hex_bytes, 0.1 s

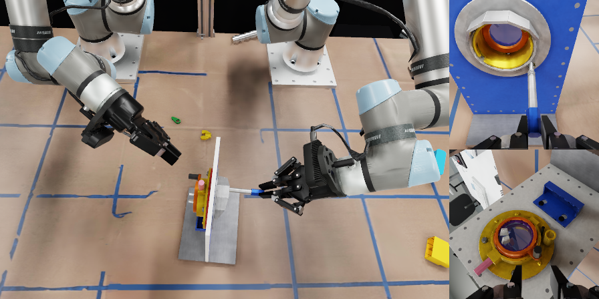R -78 560 295, 76 42 -50, 7 72 70, 31. L 128 619 243, -78 63 5, 8 1 100, 16. Camera 814, 5 87 49, 100 -6 0

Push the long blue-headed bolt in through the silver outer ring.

800800800800800800A7D80D80180F800800800FE8
